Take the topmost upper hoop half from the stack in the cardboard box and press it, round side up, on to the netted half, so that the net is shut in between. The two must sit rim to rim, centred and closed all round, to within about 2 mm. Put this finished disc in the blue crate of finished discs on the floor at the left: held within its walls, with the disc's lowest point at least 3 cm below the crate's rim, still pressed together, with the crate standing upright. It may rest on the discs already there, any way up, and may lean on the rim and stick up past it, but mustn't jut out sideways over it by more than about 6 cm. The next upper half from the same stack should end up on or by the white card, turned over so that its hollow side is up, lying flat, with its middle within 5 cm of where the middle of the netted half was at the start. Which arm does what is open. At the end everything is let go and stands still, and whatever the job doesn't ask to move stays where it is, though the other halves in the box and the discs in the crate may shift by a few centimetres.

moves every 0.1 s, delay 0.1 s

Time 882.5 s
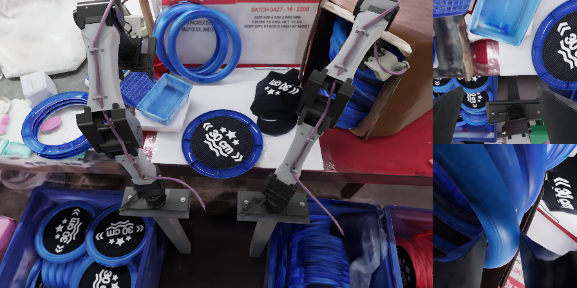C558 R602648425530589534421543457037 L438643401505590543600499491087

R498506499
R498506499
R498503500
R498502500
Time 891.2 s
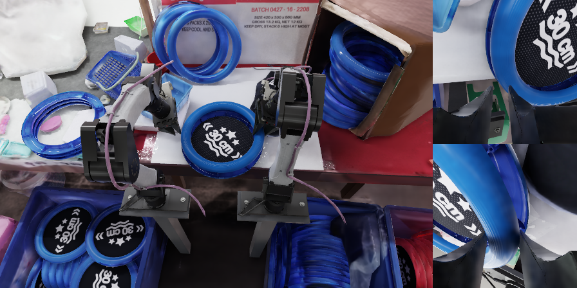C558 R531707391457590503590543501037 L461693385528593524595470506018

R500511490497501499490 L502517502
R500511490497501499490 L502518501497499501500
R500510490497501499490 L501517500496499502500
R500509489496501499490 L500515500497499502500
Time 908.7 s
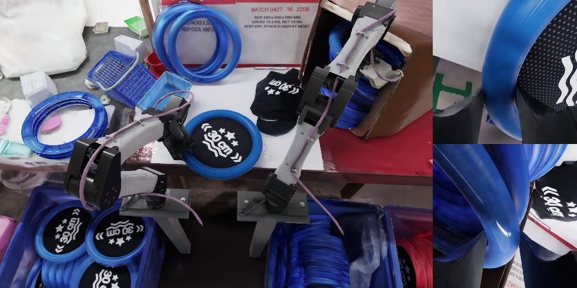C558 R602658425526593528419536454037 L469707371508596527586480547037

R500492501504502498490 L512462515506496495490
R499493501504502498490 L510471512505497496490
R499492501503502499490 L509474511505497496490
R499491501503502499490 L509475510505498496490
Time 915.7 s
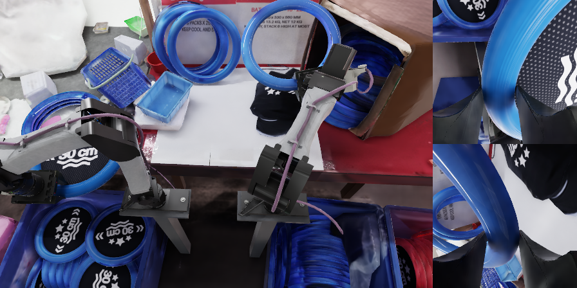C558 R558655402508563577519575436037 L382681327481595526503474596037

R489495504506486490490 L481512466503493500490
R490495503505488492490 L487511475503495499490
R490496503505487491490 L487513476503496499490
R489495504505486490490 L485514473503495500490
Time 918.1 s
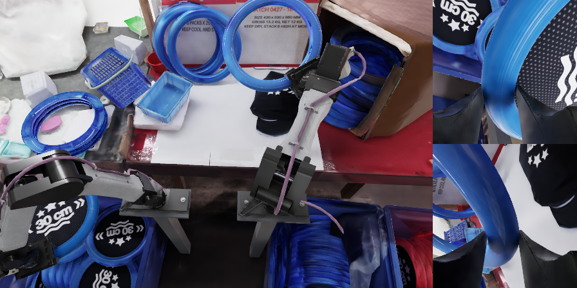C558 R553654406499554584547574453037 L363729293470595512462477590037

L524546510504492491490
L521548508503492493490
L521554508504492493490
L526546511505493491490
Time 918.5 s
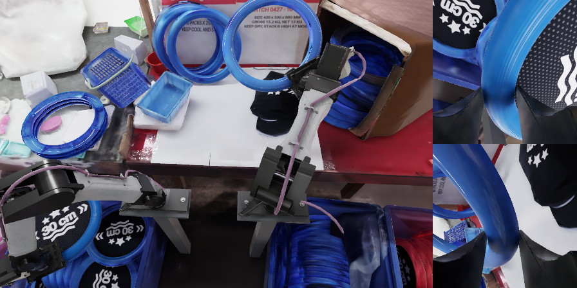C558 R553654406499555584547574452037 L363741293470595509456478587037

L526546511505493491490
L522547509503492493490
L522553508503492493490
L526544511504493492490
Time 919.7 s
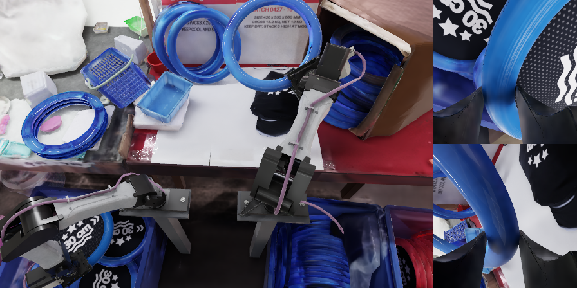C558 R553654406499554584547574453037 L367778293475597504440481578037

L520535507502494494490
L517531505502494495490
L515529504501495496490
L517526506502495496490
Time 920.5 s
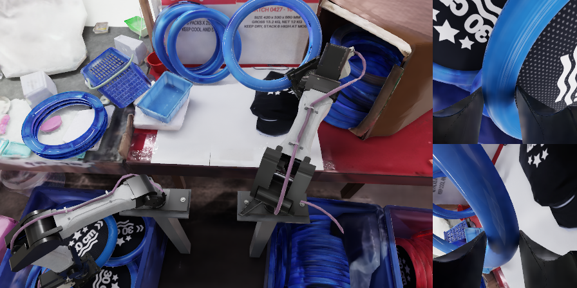C558 R553654406499554584547574453037 L368793293477597502433483572037

L517518506502497496490
L518518507502497496490
L519516507502497496490
L519512507502498496490
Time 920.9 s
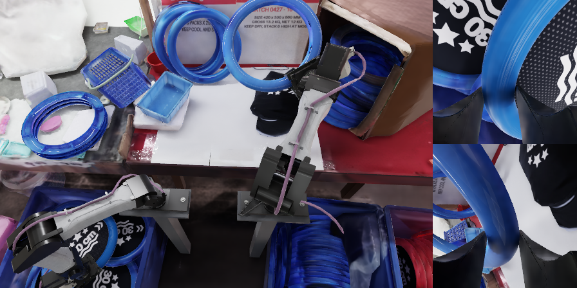C558 R553654406499554584547574453037 L368796293477597501432483571037

L518510507502498496490
L517509507502499496490
L517509507502499496490
L517509507502499496490
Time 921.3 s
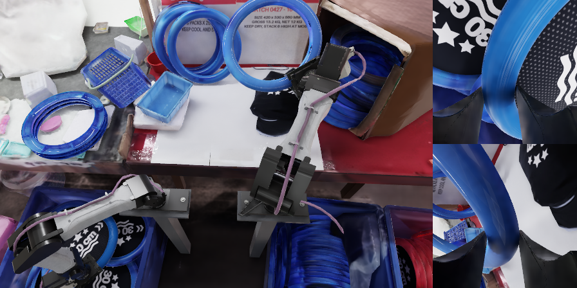C558 R553654406499555584547574452037 L368796293477597501431483571037

L516508507502499496490
L512505505501499497490
L508502504
L506501504
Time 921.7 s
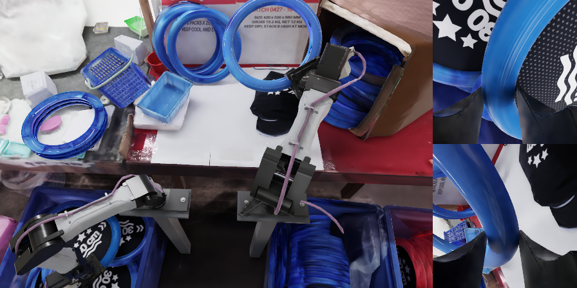C558 R553654406499555584547574452037 L371798294480598502430484570037

L504501503
L502500501
hold
hold
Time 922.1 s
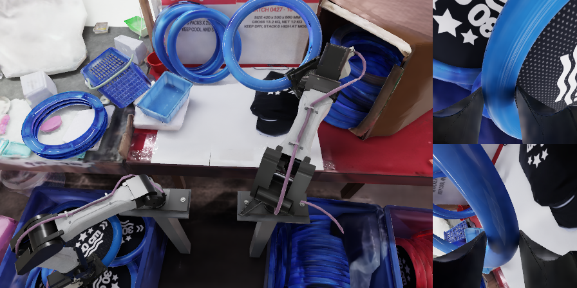C558 R553654406499555584547574452037 L372799294481598502430485570037

L500503500
L500506500
L500508500
L498508499
L493507496
L491506494
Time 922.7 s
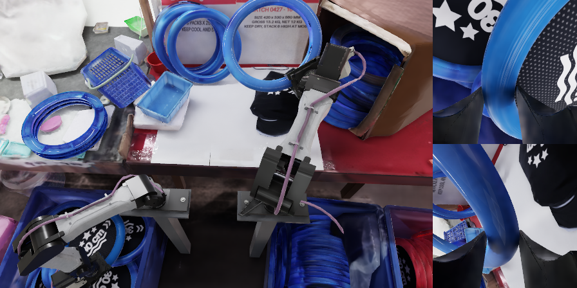C558 R553654406499555584547574452037 L375801296483598503430485570037

L490506494
L492507495
L493507495
L494507496
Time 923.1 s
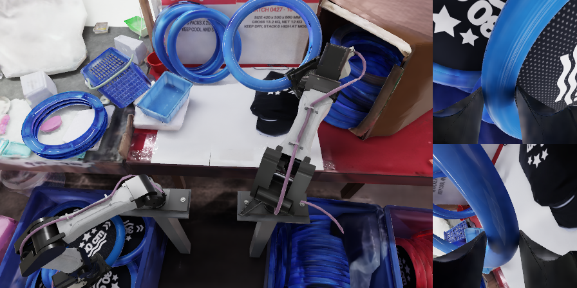C558 R553654406499555584547574452037 L374804295482598503430485570037

L494508496
L495508497
L495509497
L496509497
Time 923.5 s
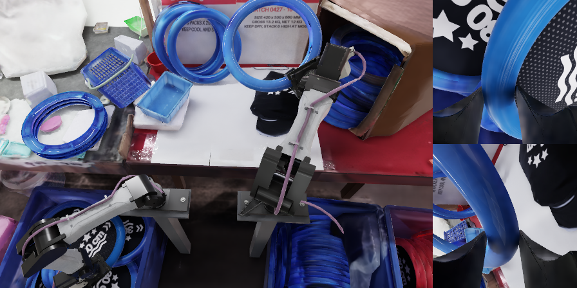C558 R553654406499555584547574452037 L373806295481598503430485569037

L496509497
L500500500500500500490
L500500500
L501499500
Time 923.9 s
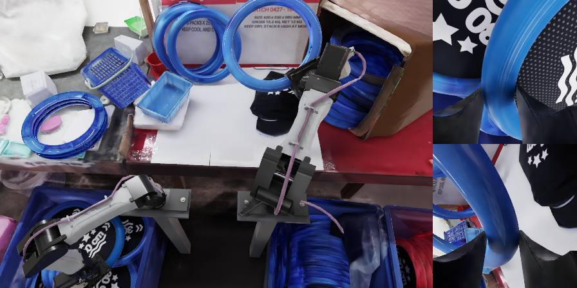C558 R553654406499555584547574452037 L373807295481598503430484569037

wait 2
R497499502503496494490 L500499500500500500526
R493497505507492488490 L500499500500500500526
R490497505508489484490 L503484501500502500522
R489499504507488483490 L504470501500503501500
R492501502505490486490 L498463497499504502500
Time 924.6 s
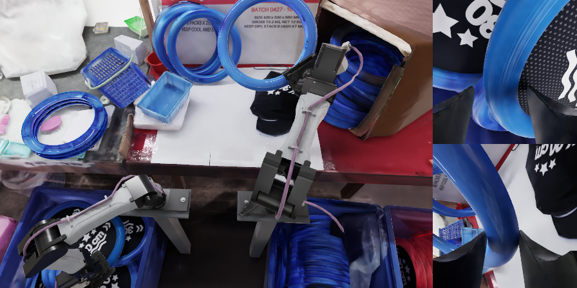C558 R551652408498547588558572462037 L377806297483598505429485569062

R493502502505491486490 L485455490497508506500
R493501503505491486490 L482450490497511507500
R492500503506490486490 L487449495498513506500
R493500503506490486490 L489449499499515505500
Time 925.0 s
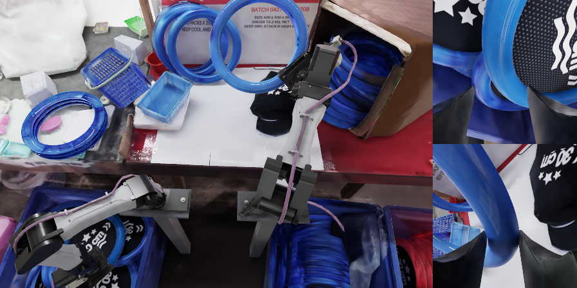C558 R549651409496541591571566474037 L378794298482598506433483572062

R492501503505490486490 L491450501499516505500
R490501503506489486490 L490449501499517506500
R492501502504492490490 L488462499498514505500
R492501501504492490490 L488462500498515506500
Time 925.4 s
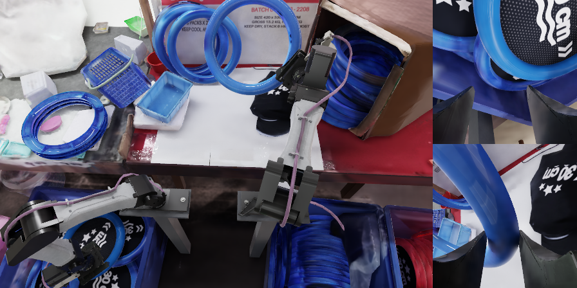C558 R547651410493535593581557484037 L379780299482598509442481579062

R491500502505491489490 L491459503499516505500
R489499503506489488490 L492451506500518505500
R491501501503491490490 L486461502498515506500
R490501501504491490490 L486461503498516507500
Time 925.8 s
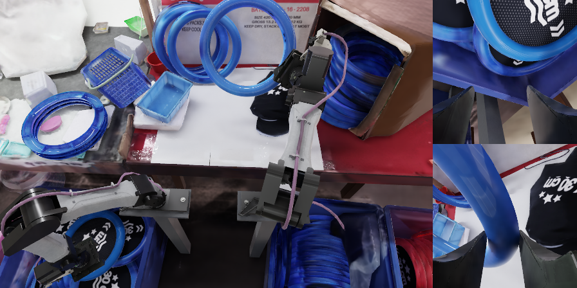C558 R546650411490531595587549493037 L379768300482597513451480585062

R490500502505491489490 L491459507499517505500
R489499503506490488490 L493452509500519506500
R491500502504492490490 L488461504499515507500
R491500501504492490490 L488461504499516507500
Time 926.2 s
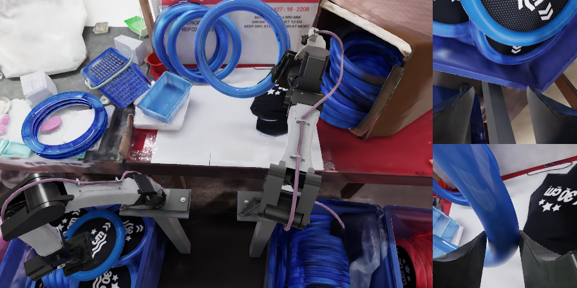C558 R544649413486526596592539502037 L379757302482597516463478590062

R490500501505491489490 L492459507499517506500
R489498501507490488490 L491452508499519507500
R490500500505492490490 L488461504498515508500
R490500500505492490490 L489462505499516507500
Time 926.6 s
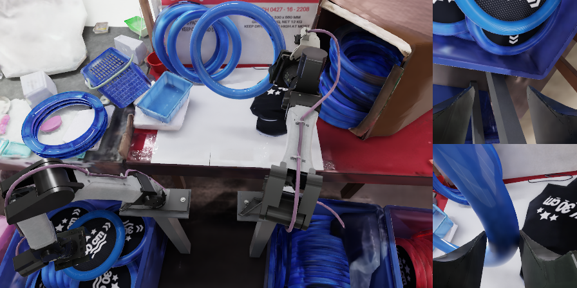C558 R542648413483522596595529511037 L379745304482596520475476594062

R489499501506492489490 L493459508500517505500
R489498501507491488490 L490451508499519507500
R491500500505493491490 L481459501497515511500
R491500500505493490490 L479458500497515511500
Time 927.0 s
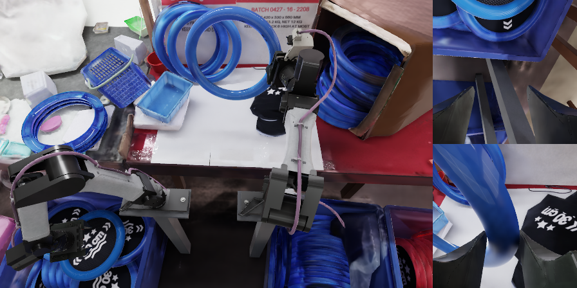C558 R539647414478517596597518519037 L382734308485596524487474596062

R489499500506493489490 L485455504499516508500
R488497500507492488490 L486448505499518509500
R491499500505494490490 L481458501498515511500
R491499500506494490490 L483458504498516511500
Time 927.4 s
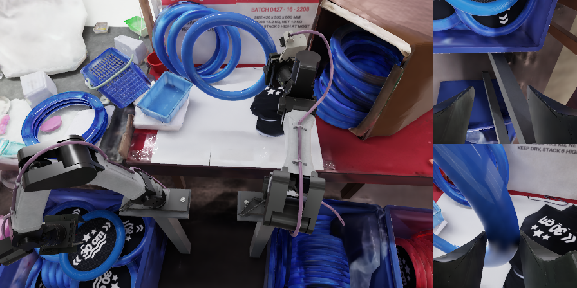C558 R537646414474512596597506525037 L382723309486595527499472596062

R490499499508493489490 L489456510499517509500
R489498499509493487490 L490450513499519509500
R488497498509493486490 L487449514499520511500
R487497499509493486490 L490451518500520511500
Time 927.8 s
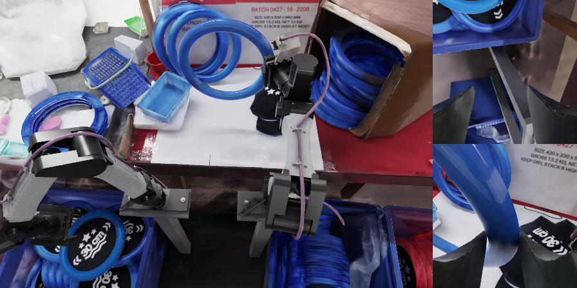C558 R534644414470506595595493530037 L383711313488594531513471595062

R488496499509493487490 L493454520501519510500
R488497499509493487490 L495456524501519510500
R488497498510493486490 L496458527501519511500
R488498498510494486490 L498460530502519510500
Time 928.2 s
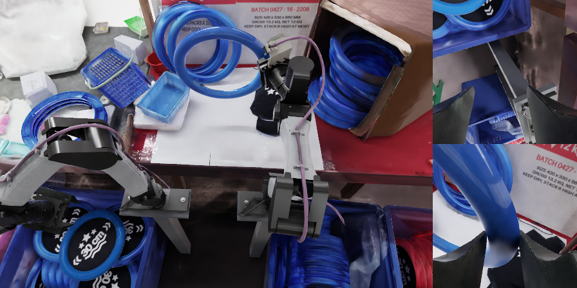C558 R531641414465500594591477534037 L385700319491593535529469591062

R488497498510494486490 L500462533502518510500
R488497499509494487490 L501464535503517510500
R489497499509494487490 L504465537503516509500
R491499499507496490490 L500472527503512508500
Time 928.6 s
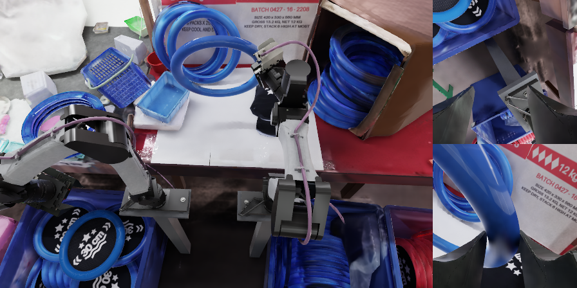C558 R528639414459494591585461535037 L388691330495592538545468583062

R491500498507496490490 L501472528503512508500
R490499498508496489490 L504471531503513507500
R489497498509495488490 L507466538504515508500
R492499498507496490490 L502471529504511508500
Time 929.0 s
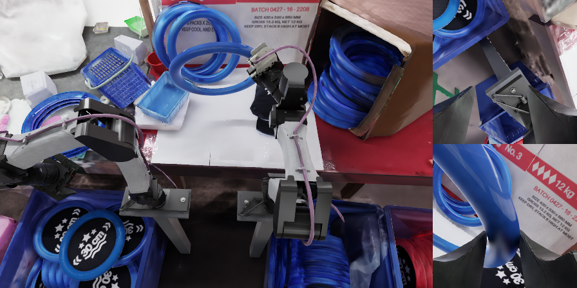C558 R525638413455490589579450535037 L391685339499591541556467576062

R492499498508496490490 L503472529504510507500
R490498497509496490490 L507471533504511505500
R488497496510496489490 L510467539505513506500
R491499497507497491490 L506471530505509506500
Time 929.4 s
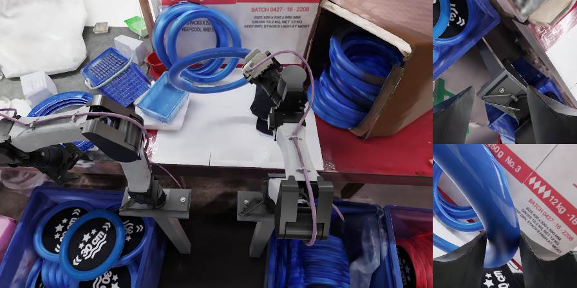C558 R523636412450485586573439532037 L394679348502590543566466567062

R492499496507497491490 L507471530505509506500
R492498496509497490490 L510471533505510505500
R490496495511497489490 L512467539506513505500
R491499496508498491490 L509472530505509505500
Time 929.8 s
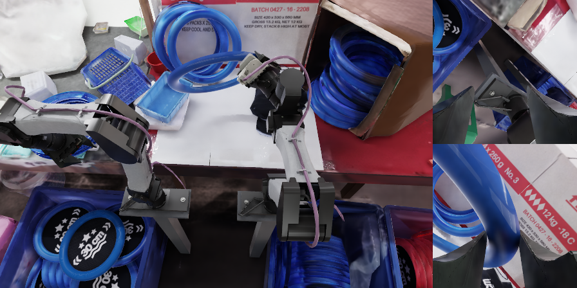C558 R520634411446481582566430527037 L397673357506589545574466558062

R491499495508498491490 L511473530506509504500
R491497494510498490490 L516473532505510503500
R490495493512498489490 L520470538506513503500
R490496492513498489490 L523471539507514501500
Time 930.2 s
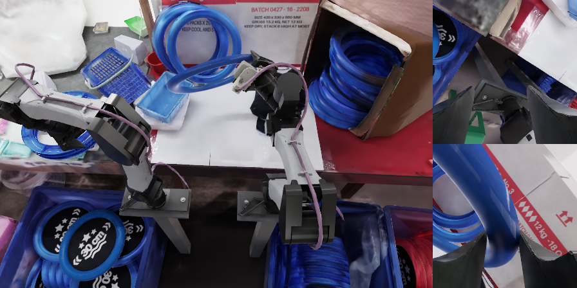C558 R517632409442478578559422521037 L402667367510588546581465548062

R490496492514498489490 L526473538507514499500
R490497492513499489490 L526476536506513498500
R489497491513499489490 L528480536505514497500
R489496490514499489490 L531483535505514495500
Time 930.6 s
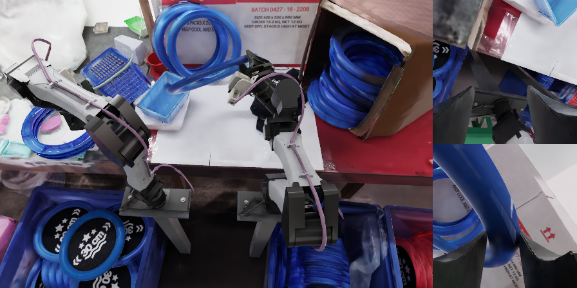C558 R514629405438472573550414509037 L409661378519586547587463533062

R490495490514499490490 L533484533505514495500
R490496490514500490490 L535485531505514494500
R490496490514500490490 L537486531505514493500
R490496490514500490490 L538487530505514492500
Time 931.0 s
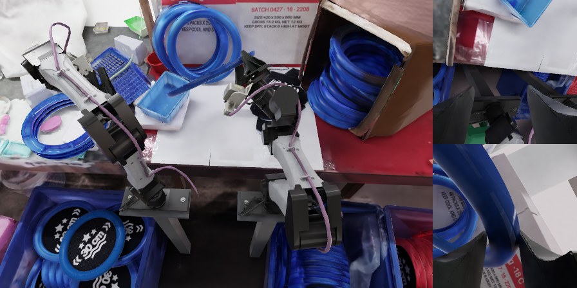C558 R510626401433466567542409496037 L420659387531584545589458518062

R491496491514500489490 L539487530505514492500
R490496491514500489490 L539486531505514492500
R490495490515500489490 L539486531506515493500
R489495489515500490490 L539487532506515492500
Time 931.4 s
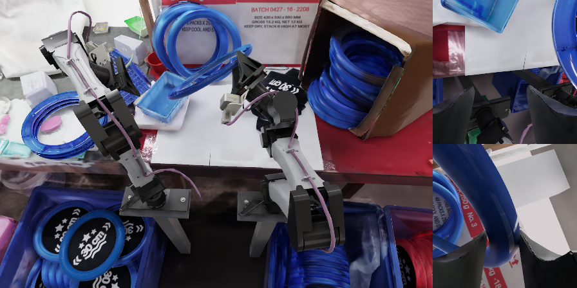C558 R507624398429463560533407482037 L432657396544580540587450504062

R489496490515500490490 L539487531506515492500
R490496491514500490490 L537486529506514492500
R493499495510501492490 L528487522505510494500
R494500496508501493490 L524487519505509495500
